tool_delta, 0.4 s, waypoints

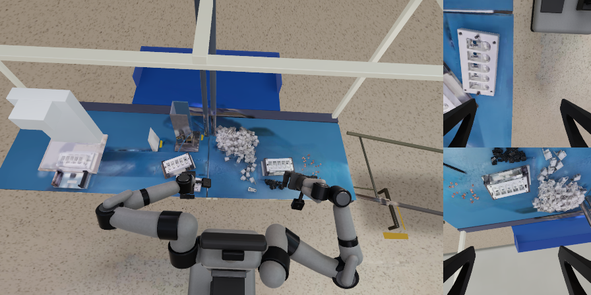R 333 995 396, -2 83 56, -98 -12 13, 89. L -140 1189 411, -3 100 -1, 0 -1 -100, 89. Camera 1352, 2 88 48, 100 -2 0

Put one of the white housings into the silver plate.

R446489562480511534499
